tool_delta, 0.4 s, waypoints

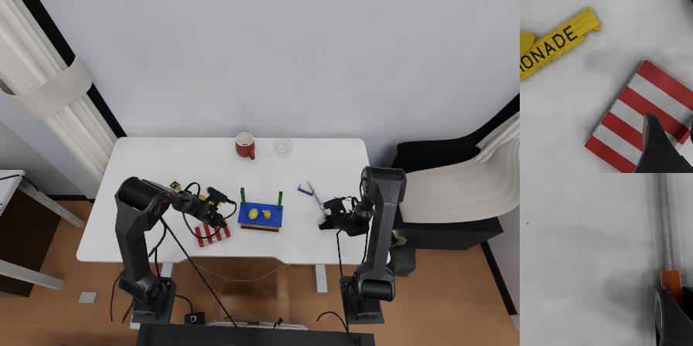R 272 1076 443, -19 86 47, 93 0 37, 11. L -176 998 408, 15 97 20, 84 -2 -54, 25. Camera 1090, -1 85 52, 100 1 0

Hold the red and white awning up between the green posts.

R500500500500500500489 L464503504492517555499
